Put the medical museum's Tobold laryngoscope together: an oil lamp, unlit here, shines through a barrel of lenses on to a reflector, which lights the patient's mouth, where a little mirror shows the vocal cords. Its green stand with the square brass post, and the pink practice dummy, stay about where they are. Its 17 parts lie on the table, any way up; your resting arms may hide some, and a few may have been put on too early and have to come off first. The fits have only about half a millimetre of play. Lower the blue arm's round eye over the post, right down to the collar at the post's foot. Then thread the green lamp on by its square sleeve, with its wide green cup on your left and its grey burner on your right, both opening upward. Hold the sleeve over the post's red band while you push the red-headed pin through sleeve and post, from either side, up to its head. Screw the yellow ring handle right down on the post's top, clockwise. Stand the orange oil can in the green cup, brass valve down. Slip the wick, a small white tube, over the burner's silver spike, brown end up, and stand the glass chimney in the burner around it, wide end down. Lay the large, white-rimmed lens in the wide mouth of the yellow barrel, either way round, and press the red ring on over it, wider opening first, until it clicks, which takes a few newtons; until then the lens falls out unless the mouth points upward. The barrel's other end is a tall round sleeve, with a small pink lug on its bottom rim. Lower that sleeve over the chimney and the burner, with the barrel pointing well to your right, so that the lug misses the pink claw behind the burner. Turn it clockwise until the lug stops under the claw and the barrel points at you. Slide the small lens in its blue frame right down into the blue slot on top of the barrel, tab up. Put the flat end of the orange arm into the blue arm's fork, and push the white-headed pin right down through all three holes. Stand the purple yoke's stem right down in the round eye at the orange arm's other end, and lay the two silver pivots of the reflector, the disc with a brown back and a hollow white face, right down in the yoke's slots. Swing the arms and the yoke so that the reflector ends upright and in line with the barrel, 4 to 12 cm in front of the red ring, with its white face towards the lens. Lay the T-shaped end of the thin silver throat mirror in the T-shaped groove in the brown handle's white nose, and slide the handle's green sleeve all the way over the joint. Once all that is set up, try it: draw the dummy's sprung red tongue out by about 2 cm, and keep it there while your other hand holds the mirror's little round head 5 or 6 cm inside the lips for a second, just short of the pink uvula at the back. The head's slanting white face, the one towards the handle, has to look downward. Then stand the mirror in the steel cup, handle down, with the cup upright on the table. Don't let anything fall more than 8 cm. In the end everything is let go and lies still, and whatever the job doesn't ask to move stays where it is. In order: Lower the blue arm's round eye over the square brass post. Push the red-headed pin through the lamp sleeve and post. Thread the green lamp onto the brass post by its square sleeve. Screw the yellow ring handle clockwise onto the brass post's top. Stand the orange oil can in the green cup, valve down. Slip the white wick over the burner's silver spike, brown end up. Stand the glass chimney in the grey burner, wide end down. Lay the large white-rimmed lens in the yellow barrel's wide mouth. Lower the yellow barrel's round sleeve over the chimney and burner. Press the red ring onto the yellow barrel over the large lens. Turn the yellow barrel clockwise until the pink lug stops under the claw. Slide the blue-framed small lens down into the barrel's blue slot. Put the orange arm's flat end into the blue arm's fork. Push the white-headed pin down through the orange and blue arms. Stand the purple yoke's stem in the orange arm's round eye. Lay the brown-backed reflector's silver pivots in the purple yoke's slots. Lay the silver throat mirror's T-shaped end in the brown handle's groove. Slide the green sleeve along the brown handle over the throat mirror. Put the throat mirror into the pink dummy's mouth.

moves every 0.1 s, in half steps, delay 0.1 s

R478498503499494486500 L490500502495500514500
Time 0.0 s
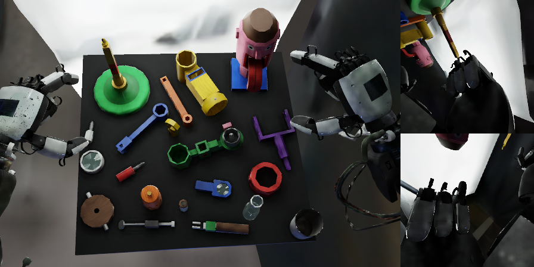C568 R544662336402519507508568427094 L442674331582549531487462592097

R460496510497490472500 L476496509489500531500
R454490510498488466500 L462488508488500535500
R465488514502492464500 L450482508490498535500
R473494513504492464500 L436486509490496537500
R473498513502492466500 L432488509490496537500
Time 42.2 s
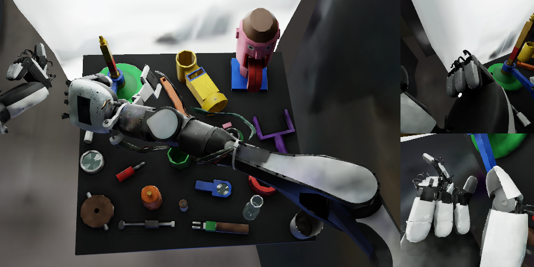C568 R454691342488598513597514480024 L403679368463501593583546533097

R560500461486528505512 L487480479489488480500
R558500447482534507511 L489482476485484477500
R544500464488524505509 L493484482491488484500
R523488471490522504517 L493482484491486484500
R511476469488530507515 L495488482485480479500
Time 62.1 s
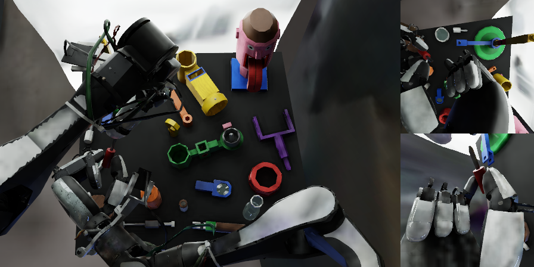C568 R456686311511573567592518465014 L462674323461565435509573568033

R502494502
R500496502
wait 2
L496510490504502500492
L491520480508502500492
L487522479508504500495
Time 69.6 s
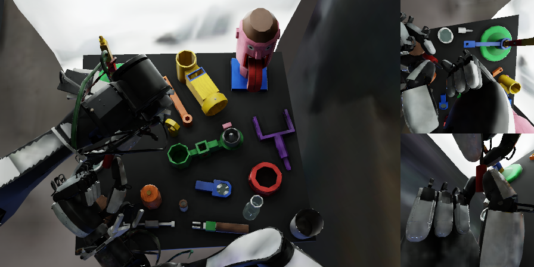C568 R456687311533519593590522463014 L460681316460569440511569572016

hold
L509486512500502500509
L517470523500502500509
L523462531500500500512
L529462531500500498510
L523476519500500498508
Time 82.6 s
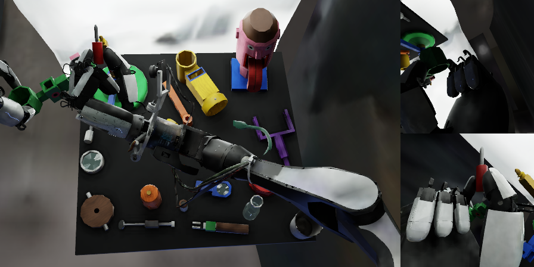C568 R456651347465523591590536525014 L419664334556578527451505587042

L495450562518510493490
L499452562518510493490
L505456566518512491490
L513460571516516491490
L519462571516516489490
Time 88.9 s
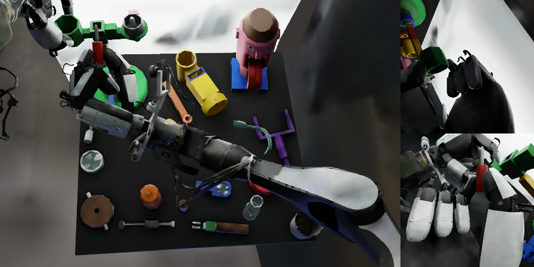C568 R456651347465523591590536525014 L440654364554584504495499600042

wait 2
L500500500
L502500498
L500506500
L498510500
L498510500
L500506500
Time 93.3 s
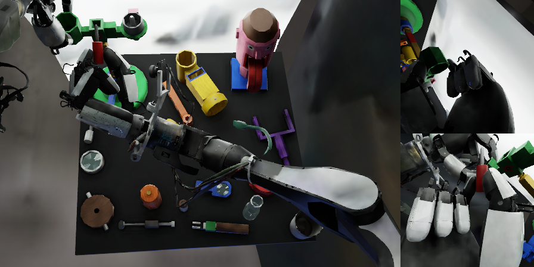C568 R456651347465523591590536525014 L440652363543590504494498600042

L502502498
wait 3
L500506500
L500510500
L500512500
L500514500
L500508500
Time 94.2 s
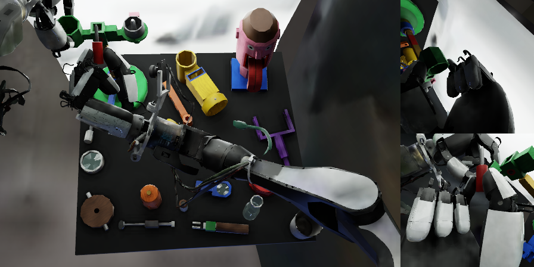C568 R456651347465523591590536525014 L440655363543590504495498600042

L500504500
hold
hold
L502506500502498500490
L502512500
L500512500
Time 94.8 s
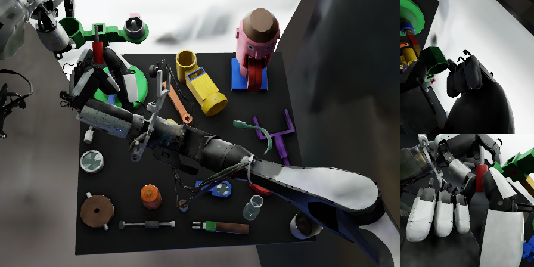C568 R456651347465523591590536525014 L440656363544590505493498600042

L500512500
L500514500
L496516500
L498514500
L500512500
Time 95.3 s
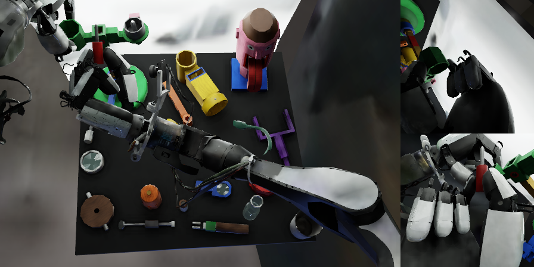C568 R456651347465523591590536525014 L440657363546589506493497600042

L500510500
L500510500
L502510500
L502510500
L502510500
L502510500
L502510500
L502510500
L502510500
L502510500
L502510500
L504502500498500508490
L508496500498500508490
L506490500498502510490
L502486500500500508490
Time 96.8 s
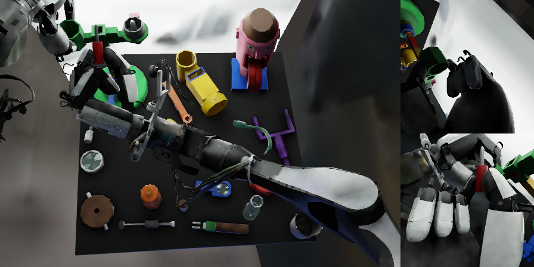C568 R456651347465523591590536525014 L440657363544590506492497600042

L500492502
L498500502
hold
hold
hold
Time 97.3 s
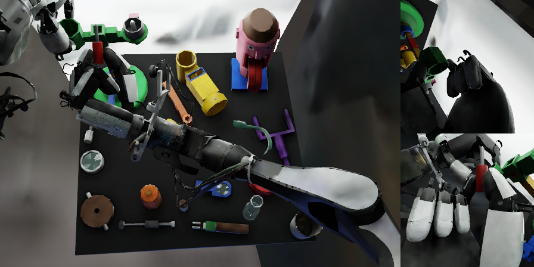C568 R456651347465523591590536525014 L440656363540591506492497600042

hold
L498504500
L498510500
L498512500
L498512500
L498510500
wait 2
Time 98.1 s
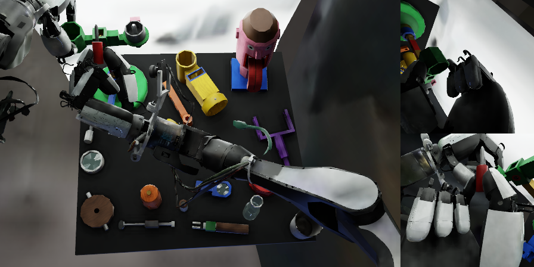C568 R456651347465523591590536525014 L440659363540591506492497600042

hold
L502512502500500506490
L504522502498500508490
L504522502500502510490
L506518500
L504516500
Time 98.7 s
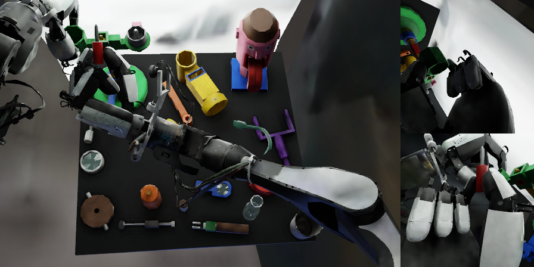C568 R456651347465523591590536525014 L440661363536593506492497600042

L504518500
L502518500
L502518500500500502490
L502514500
L500506502
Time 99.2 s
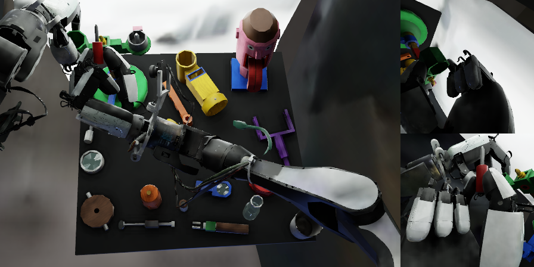C568 R456651347465523591590536525014 L440665363536593506492497600042

L502502502
hold
L504502500
L504502500
L504502500
hold
L502512500
L500522500498500502490
L500524500
L502514500
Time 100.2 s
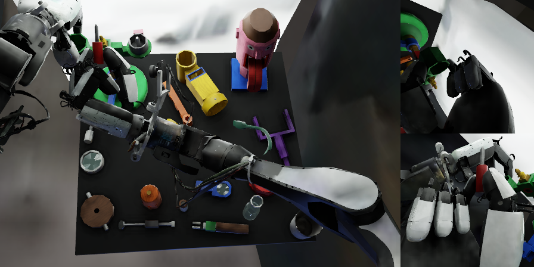C568 R456651347465523591590536525014 L440668363534594506492497600042

L500512500
L500514500
L500516500500500502490
L500516500
L500514500
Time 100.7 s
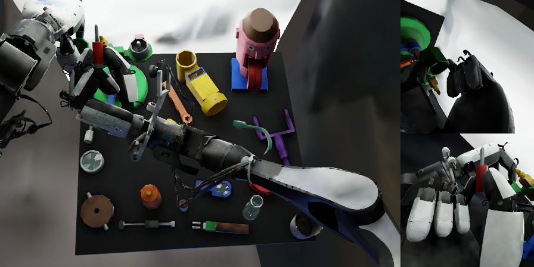C568 R456651347465523591590536525014 L440672363533594505492497600042

L500510500
hold
hold
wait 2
R511524485488494501490 L500506500
R521548471478490501490 L500514500
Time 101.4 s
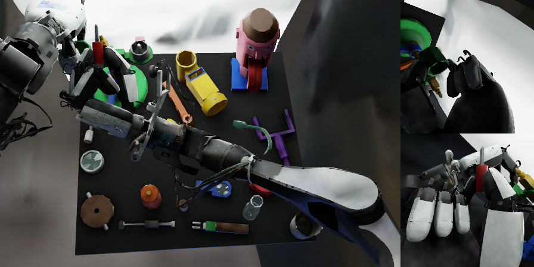C568 R456651347464524590589537525014 L440674363533594505493497600042

R525550473480492501490 L500514500500500502490
R525550477474494501490 L500518500
R523546479468494501490 L498522500
R507548478466496506490 L500524500500500504490
R493554480466496508490 L500524500
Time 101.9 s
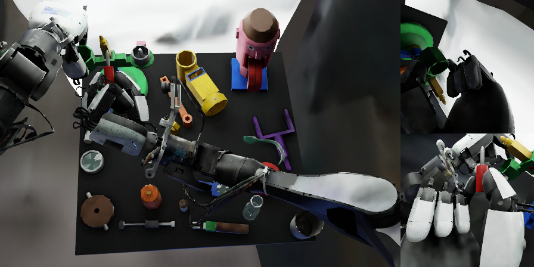C568 R459662340457542580586545523014 L440678363532594505492497600042

R483568487464496508490 L498514500
R480576491466496506490 L500506500
R484552491478496501490
R486546503482498499490
R486546511482498501490
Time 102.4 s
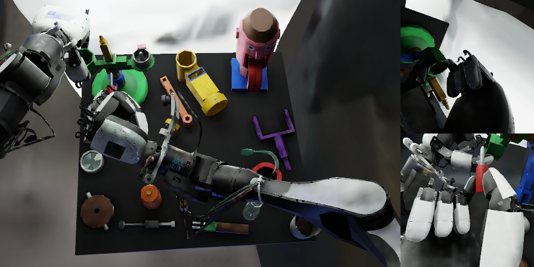C568 R458675338453558566584553512014 L440681363531595506492497600042

R486546511484498501490
R486542507488498499490
R488530501492498498490
R490518504494498498490
R492512510
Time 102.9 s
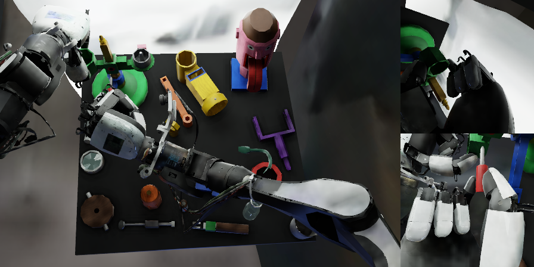C568 R455684341452566558583555506014 L440681363531595506492497600042

R495510514498500500490
R495508514498500500490
R490506510496500500490
R490504510
R490502508
